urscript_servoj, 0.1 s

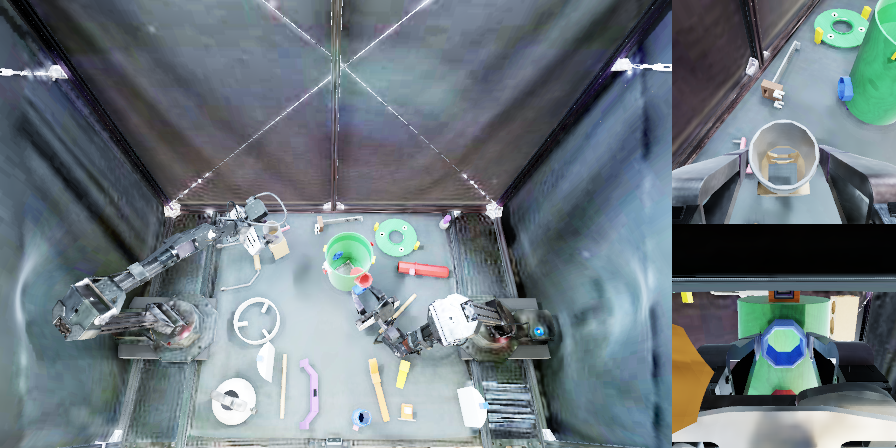R joints 14 35 44 -107 83 170, 113 -83 56, 84 53 -7, -53 84 0, 42. L joints 50 -22 42 -28 28 38, 252 192 203, 37 -62 -69, -86 -51 -1, 50. Camera -248 10 1228, 45 -1 -89, 0 -100 1
servoj([0.2429, 0.6057, 0.7658, -1.8674, 1.4484, 2.9686]) # right
rq_move(85) # right
servoj([0.8732, -0.3823, 0.7306, -0.4909, 0.4821, 0.6669]) # left
rq_move(52) # left

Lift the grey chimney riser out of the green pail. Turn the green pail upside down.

rq_move(255) # right
servoj([0.8740, -0.3664, 0.7536, -0.5122, 0.4583, 0.6787]) # left
rq_move(225) # left
